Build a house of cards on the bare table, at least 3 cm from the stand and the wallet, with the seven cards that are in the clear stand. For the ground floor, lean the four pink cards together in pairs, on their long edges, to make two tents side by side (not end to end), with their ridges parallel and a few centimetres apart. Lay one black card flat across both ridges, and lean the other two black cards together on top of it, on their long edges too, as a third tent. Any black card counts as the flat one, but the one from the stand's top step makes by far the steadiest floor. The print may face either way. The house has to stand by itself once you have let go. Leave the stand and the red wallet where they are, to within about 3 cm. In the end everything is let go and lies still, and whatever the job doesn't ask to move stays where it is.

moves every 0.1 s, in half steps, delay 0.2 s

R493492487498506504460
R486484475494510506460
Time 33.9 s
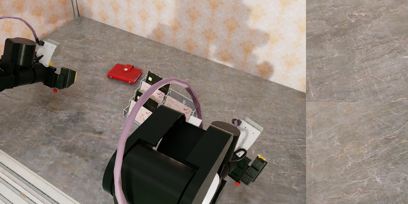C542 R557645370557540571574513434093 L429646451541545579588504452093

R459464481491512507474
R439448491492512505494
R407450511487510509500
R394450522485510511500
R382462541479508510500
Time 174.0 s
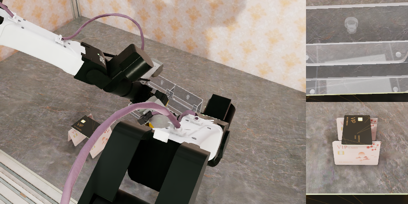C542 R495630364428544554559499580085 L501646419548570553574500432092

L496506498
L496506498
L496506498
L496506498
L496506498
L496506498
L496506498
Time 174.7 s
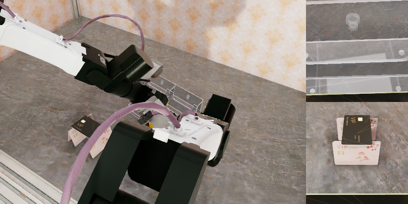C542 R495630364428544554559499580085 L501647419548570553574500432092

L496506498
L496504498
L496504498
L496504498
L498504498
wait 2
L498502500498500500489
L498502498500500500489
L500502500500500500494
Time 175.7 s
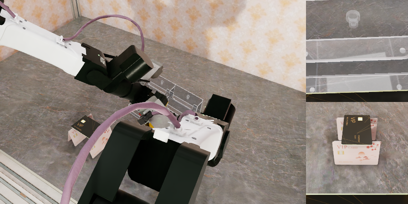C542 R495630364428544554559499580085 L501648419548570552574500432090

L498502500
L500500500
hold
L500500500500500500507
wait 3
L502472502500498494500
L506442506503498488500
L511416513504498480500
L517388519506496474500
L513370517506496470500
L511356513506498468500
L514346499509504467500
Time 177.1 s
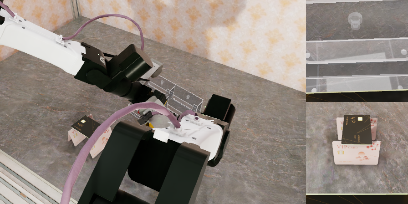C542 R495630364428544554559499580085 L501646420548570553574500433085

L515348489508510469500
L503364482510520473500
L494380477510528477500
L473394466514544479500
L463400459518556479500
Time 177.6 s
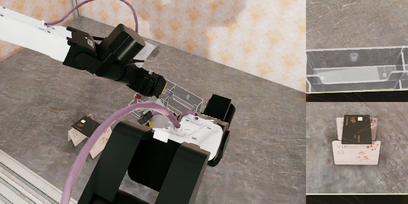C542 R495630364428544554559499580085 L500632419557564552570495429085

R498484526506510494500 L440406449524576478500
R494468550515518491500 L428404440528594474500
R468462574519522493500 L407418433530610472500
R439470584518524499500 L396430424530620470500
R413506587506522506500 L392442421529622468500
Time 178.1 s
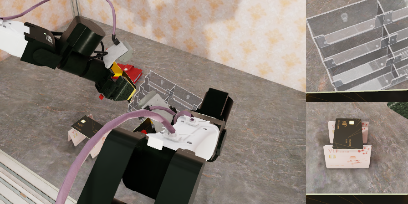C542 R494627367432544558562494578085 L483629412571563530540499408085

R403528591499522510500 L390450417527622466500
R415528582499518508500 L394456421525610464500
R430524569502514504500 L392466423523600464500
R459524541500508502500 L413492429514580471500
R474530522496502502500 L433512435506564478500
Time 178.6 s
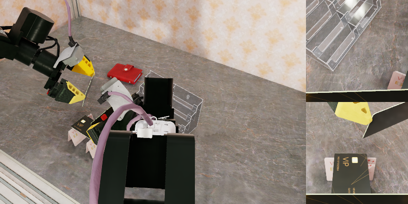C542 R473629379432544559563494577085 L459627405583555489481509402085

R485526517 L476516446497546488500
R489518517498500500500 L511512461492530495500
R489506517 L523512468488522501500
R493498517 L523504468490518499500
R495498516 L522488476494514496500
